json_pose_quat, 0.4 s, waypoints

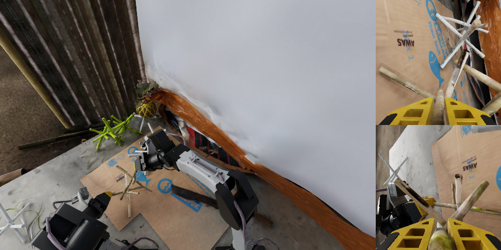R 305 203 181, 1 81 -59, 34 -56 -76, 10. L 224 330 86, 84 -43 -32, 11 -44 89, 9. Camera -57 23 887, 64 -4 -77, -3 -100 3
{"right": {"position": [0.305, 0.203, 0.181], "rotation": [0.444, -0.879, -0.155, -0.081], "gripper": 0.010}, "left": {"position": [0.224, 0.330, 0.086], "rotation": [0.436, 0.757, 0.298, 0.386], "gripper": 0.009}}

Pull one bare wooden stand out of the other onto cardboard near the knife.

{"right": {"position": [0.305, 0.194, 0.232], "rotation": [0.438, -0.859, -0.236, -0.121], "gripper": 0.000}, "left": {"position": [0.224, 0.331, 0.087], "gripper": 0.000}}
